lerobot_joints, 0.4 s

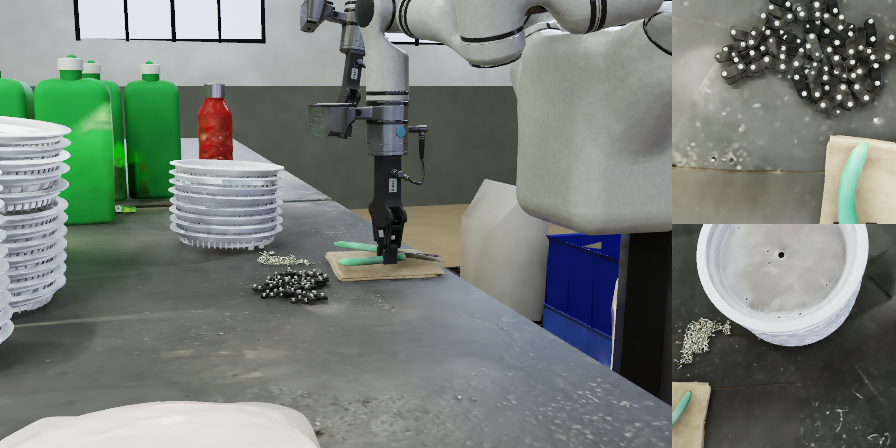R joints 13 25 -89 -102 -63 -84 203, 274 -348 184, 17 13 -98, -4 -99 -14, 25. L joints -89 -108 121 67 109 99 -258, 294 -23 32, 0 0 -100, 5 -100 0, 16. Camera 590 927 253, -23 -96 -18, -97 23 0
{"right_j1.pos": 12.9, "right_j2.pos": 24.5, "right_j3.pos": -89.4, "right_j4.pos": -101.7, "right_j5.pos": -62.9, "right_j6.pos": -83.9, "right_j7.pos": 202.9, "right_grip.pos": 40, "left_j1.pos": -88.8, "left_j2.pos": -108.2, "left_j3.pos": 120.8, "left_j4.pos": 66.6, "left_j5.pos": 108.5, "left_j6.pos": 99.3, "left_j7.pos": -257.7, "left_grip.pos": 26}

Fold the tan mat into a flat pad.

{"right_j1.pos": 12.8, "right_j2.pos": 24.5, "right_j3.pos": -89.4, "right_j4.pos": -101.6, "right_j5.pos": -62.9, "right_j6.pos": -83.9, "right_j7.pos": 202.9, "right_grip.pos": 40, "left_j1.pos": -88.4, "left_j2.pos": -108.5, "left_j3.pos": 121.1, "left_j4.pos": 66.5, "left_j5.pos": 108.9, "left_j6.pos": 98.8, "left_j7.pos": -257.5, "left_grip.pos": 0}
